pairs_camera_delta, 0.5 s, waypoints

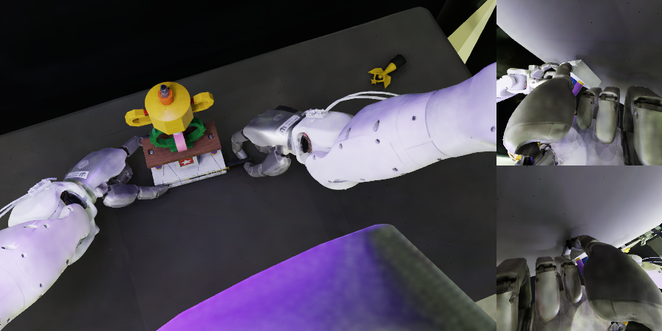R -9 -5 842, -46 51 73, 35 85 -38, 4, tips -25 -90 193, -21 -98 190, -14 -76 99, 6 -79 90, 22 -88 79. L -174 11 826, 61 12 78, -28 -89 36, 70, tips -54 58 199, -52 142 199, -18 73 100, 1 74 93, 22 80 85. Camera 789, 0 -38 -93

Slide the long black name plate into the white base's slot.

R: position x=-7 y=+2 z=-1 rotation rx=-0.2 ry=-0.2 rz=-0.3 grip=-4 thumb thumb_x=+0 thumb_y=+0 thumb_z=+0 | L: position x=+0 y=+0 z=+0 grip=-43 index index_x=+0 index_y=+0 index_z=+0 ring ring_x=+0 ring_y=+0 ring_z=+0
